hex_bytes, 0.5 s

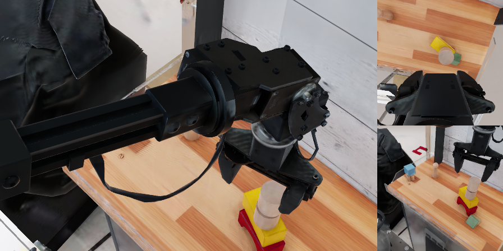R 70 454 243, -1 100 1, 85 1 -53, 55. Camera 617, 0 82 57, 100 0 0

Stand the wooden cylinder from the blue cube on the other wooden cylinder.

8018027F6800800800001
